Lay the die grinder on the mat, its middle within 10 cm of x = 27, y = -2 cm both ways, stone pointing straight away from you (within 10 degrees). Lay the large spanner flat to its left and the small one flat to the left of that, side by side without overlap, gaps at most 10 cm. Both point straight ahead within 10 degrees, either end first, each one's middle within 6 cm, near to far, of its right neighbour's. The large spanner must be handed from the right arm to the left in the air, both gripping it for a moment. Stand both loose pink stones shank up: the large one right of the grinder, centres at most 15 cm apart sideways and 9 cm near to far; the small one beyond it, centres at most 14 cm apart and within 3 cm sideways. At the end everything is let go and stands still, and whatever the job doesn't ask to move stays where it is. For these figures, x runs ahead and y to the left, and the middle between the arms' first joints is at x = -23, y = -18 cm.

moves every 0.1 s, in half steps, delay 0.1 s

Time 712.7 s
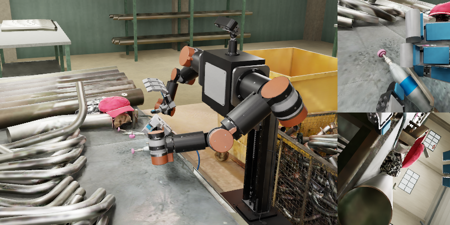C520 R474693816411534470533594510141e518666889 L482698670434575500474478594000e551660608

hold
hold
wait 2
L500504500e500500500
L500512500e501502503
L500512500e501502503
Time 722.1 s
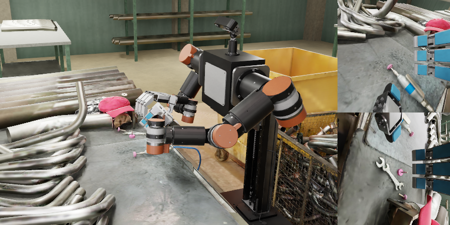C520 R479683720474593476597526496042e511693822 L483679658434575501476477594050e550654599

R419522490534514489500e470474449
R431520490533508486500e471472451
R446514491529504485500e471470456
R456510493529502485500e475470457
R469508491524500485500e480470461
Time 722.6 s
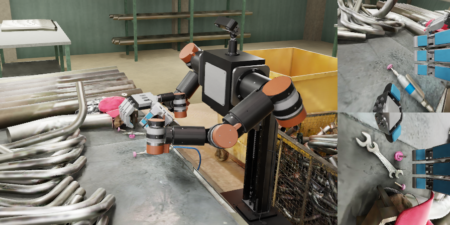C520 R460690718485598510599515495042e503686810 L483679658434575501476477594050e550654599

R478504490519496488500e482474468
R486502491517496489500e488478474
R494500494512498491500e490484480
R498498495506498496500e495490490
Re499498497
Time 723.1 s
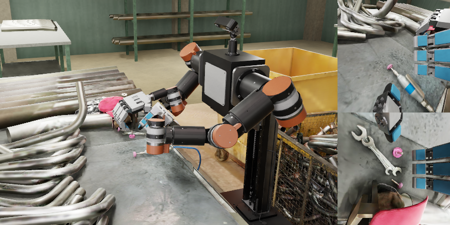C520 R456691716495596526600506499042e499680803 L483679658434575501476477594050e550654599

hold
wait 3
R490522509499500504500e501512520
R476566525499500510500e508530554
R480578533502500511500e511532557
R493540521505500504500e507516528
